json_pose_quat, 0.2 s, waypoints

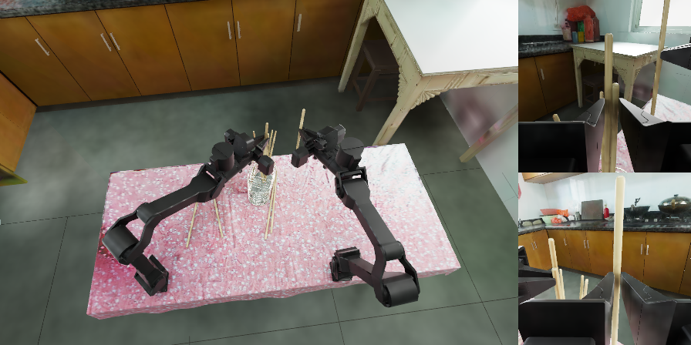R 374 -188 316, 85 52 -9, 52 -85 -7, 5. L 376 -70 281, 69 -72 -10, -72 -70 4, 12. Camera -123 -29 989, 47 -2 -88, -6 -100 -1
{"right": {"position": [0.374, -0.188, 0.316], "rotation": [0.206, -0.715, -0.178, -0.644], "gripper": 0.005}, "left": {"position": [0.376, -0.070, 0.281], "rotation": [0.275, 0.687, -0.276, 0.613], "gripper": 0.012}}

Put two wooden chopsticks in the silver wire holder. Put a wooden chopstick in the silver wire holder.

{"right": {"position": [0.373, -0.189, 0.316], "gripper": 0.001}, "left": {"position": [0.373, -0.069, 0.244], "rotation": [0.273, 0.687, -0.277, 0.614], "gripper": 0.010}}
